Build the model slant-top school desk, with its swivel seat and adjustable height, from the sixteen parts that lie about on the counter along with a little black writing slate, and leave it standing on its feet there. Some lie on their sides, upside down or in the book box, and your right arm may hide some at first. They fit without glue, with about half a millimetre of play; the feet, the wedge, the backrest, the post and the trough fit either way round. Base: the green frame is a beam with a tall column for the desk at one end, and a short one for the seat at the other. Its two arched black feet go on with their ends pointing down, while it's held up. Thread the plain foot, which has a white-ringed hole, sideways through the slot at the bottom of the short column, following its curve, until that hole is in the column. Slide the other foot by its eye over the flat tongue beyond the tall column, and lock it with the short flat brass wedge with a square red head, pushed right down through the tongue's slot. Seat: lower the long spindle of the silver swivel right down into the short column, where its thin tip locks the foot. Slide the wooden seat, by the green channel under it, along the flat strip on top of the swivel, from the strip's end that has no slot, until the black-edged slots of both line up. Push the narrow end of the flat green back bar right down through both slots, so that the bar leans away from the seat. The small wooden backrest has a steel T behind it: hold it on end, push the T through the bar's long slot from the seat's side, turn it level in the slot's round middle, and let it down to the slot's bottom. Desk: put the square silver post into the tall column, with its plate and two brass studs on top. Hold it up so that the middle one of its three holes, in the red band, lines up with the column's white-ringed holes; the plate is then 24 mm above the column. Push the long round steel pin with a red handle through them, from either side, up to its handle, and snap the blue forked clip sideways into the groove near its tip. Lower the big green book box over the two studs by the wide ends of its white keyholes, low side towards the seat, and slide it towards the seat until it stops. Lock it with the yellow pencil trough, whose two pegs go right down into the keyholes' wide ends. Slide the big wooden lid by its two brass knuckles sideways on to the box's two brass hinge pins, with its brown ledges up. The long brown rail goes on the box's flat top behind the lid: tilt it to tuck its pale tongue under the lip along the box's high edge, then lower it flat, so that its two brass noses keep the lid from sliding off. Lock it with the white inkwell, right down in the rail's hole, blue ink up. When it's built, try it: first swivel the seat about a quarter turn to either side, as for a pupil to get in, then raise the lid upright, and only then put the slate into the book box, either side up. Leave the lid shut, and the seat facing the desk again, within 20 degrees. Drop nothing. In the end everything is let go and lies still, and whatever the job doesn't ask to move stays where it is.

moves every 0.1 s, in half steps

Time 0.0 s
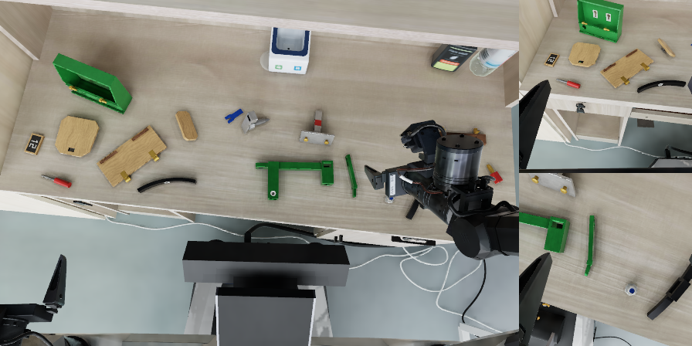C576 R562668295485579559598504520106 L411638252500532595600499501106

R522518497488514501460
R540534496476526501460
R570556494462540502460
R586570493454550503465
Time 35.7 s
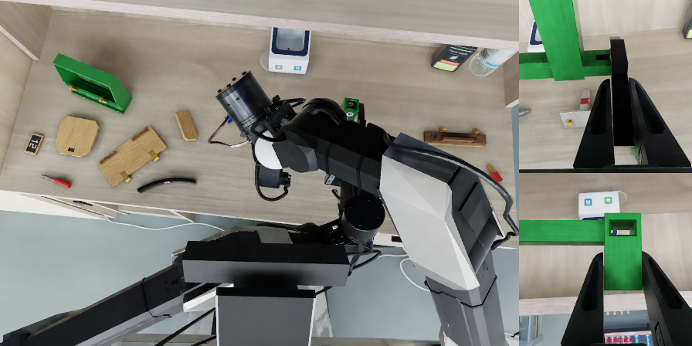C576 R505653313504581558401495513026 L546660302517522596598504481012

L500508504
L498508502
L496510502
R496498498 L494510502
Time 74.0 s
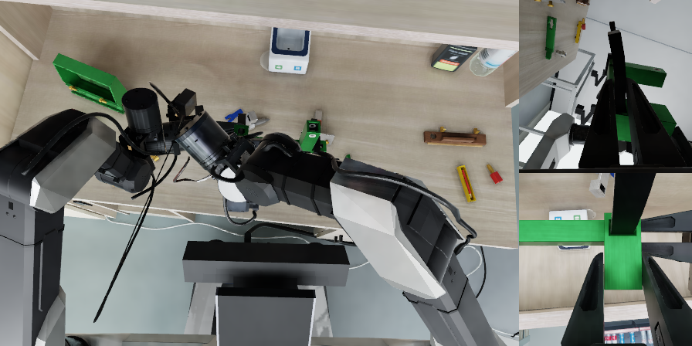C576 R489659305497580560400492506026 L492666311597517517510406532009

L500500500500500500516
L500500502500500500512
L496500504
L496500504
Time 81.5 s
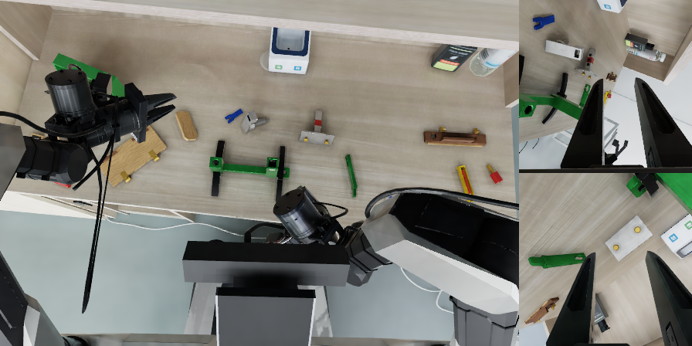C576 R524683281497579561439450562037 L459661324573546551528412539022

R625484483496538538500
R627488485496538538500
R627490487498538540500
R630496489496540538500
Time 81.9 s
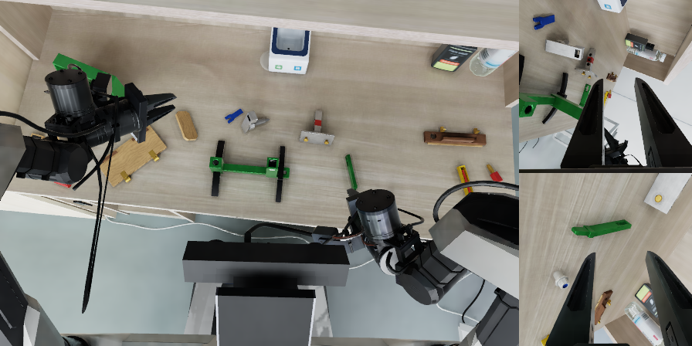C576 R547681279488579560473440575037 L459661324573546551528412539022

R634502491494542538500
R632504499488544537500
R588502501491530519500
R540498504498514504500
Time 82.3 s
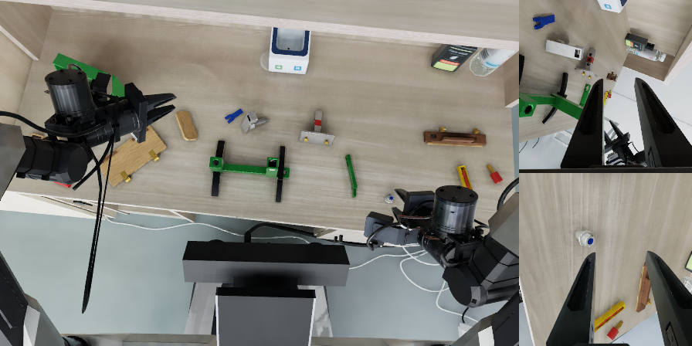C576 R567682278486580558503442581037 L459661324573546551528412539022

R502496502
R500500500
hold
R536504500501512512500 L502500500
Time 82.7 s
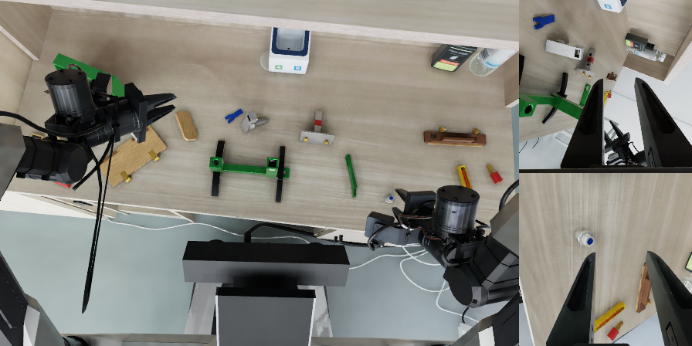C576 R567682278484580558504442581037 L459661324573546551528412539022

R570506502495524526500 L502500500498500502500
R564506502497522516500
R532504500498512502500
R502502498
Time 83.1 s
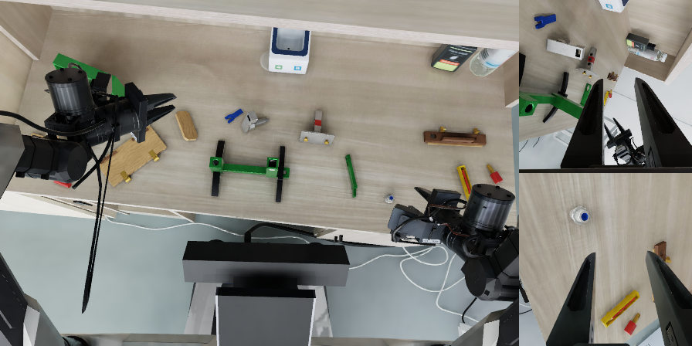C576 R576682279483579559518444581037 L459661324573547550529413540022

hold
hold
R534508496503512512500 L502500498
R570512496499522526500
R566512496499522516500
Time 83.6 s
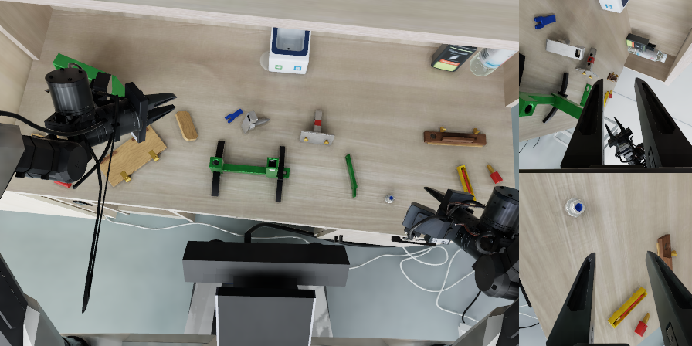C576 R582683279479577560530446579037 L459661324573547551529413539022

R534510494498512504500
R504504498
hold
hold
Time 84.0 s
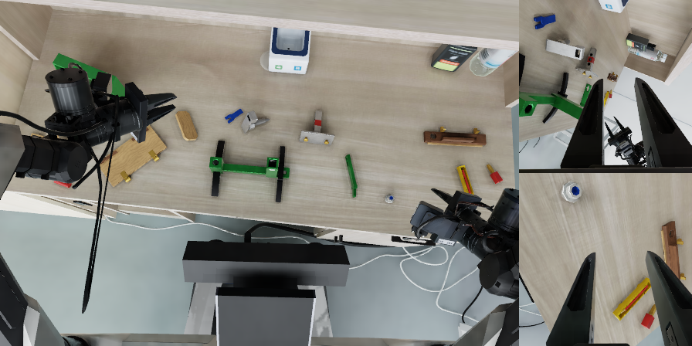C576 R584684279479577560532447579037 L459661324573547551529413539022

hold
R546508503501518516500 L500500500502500498500
R593518507500536534500
R629530513494546538500
R631534515492544540500
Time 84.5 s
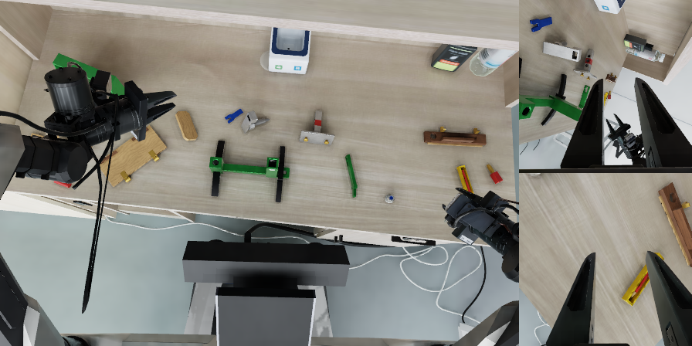C576 R597686280475573564555456571037 L459660324573545552528412538022

R629532519494542540500
R627536519494542540500
R623540521494542540500
R621540521494540540500
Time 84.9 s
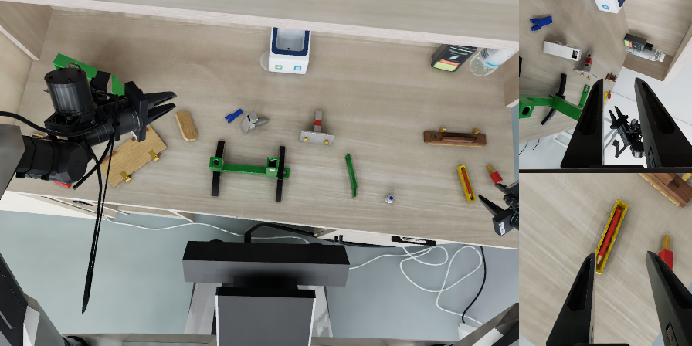C576 R623692285473567569585483549037 L459660324573545551528412538022

R603536518494532534500
R585532515495526526500
R549520509497516516500
R522512503498506506500
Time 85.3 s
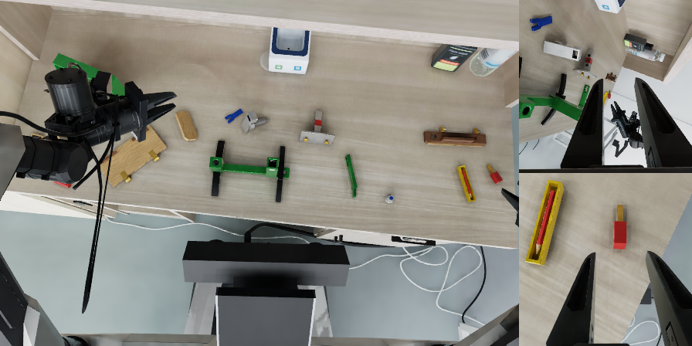C576 R636697287474565572593499536037 L459660324573545551528412538022

R506506500
R506502502
R506500502
hold
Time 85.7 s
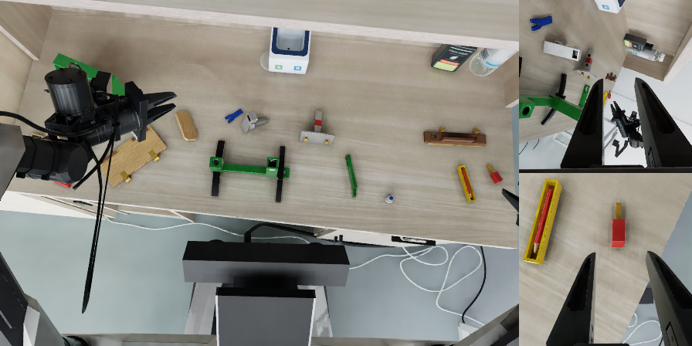C576 R637697287473564572594500535037 L459660324573545551528412538022

hold
hold
R495510510500504502500
R489518521500506502500
R483528527500506500500
